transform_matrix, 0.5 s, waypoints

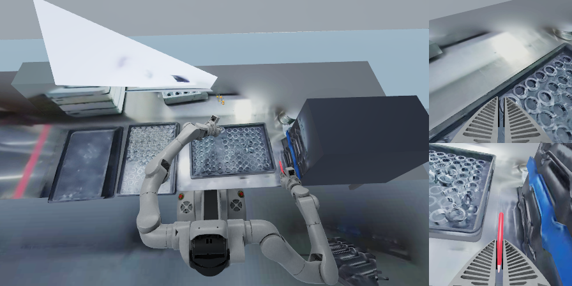R 394 -473 61, 67 -5 -74, 9 -99 14, 9. L 723 -86 106, 53 -37 -76, -57 -82 1, 8. Camera -119 -18 1401, 49 -2 -87, -5 -100 0
right matrix: 0.737 0.089 0.670 0.394 0.160 -0.986 -0.045 -0.473 0.657 0.140 -0.741 0.061; gripper: 0.009
left matrix: 0.625 -0.568 0.535 0.723 -0.428 -0.823 -0.374 -0.086 0.653 0.005 -0.758 0.106; gripper: 0.008

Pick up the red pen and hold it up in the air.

right matrix: 0.620 0.229 0.751 0.404 0.306 -0.951 0.038 -0.411 0.723 0.206 -0.660 0.146; gripper: 0.000
left matrix: 0.622 -0.571 0.536 0.665 -0.428 -0.821 -0.378 0.034 0.656 0.006 -0.755 0.124; gripper: 0.000
